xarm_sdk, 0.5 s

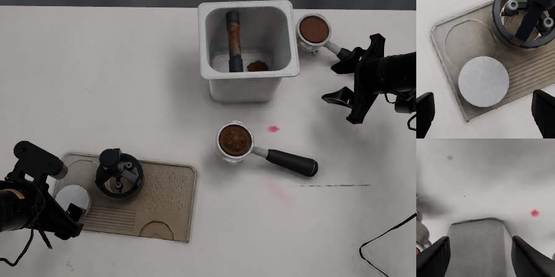R 495 -252 96, 27 54 -80, -93 36 -7, 54. L 294 241 91, 30 -17 -94, -50 -87 0, 86. Camera 100 -9 899, 35 -1 -94, -3 -100 0
right.set_servo_cartesian([494.9, -252.3, 96.4, -175.2, 36.5, -108.4])
right.set_gripper_position(460)
left.set_servo_cartesian([293.6, 240.8, 91.4, 179.9, -20.1, -29.8])
left.set_gripper_position(730)

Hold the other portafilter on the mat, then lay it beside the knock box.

right.set_servo_cartesian([422.3, -213.2, 108.2, -177.6, 43.2, -104.7])
right.set_gripper_position(462)
left.set_servo_cartesian([293.5, 240.8, 91.4, 179.9, -20.1, -29.8])
left.set_gripper_position(734)
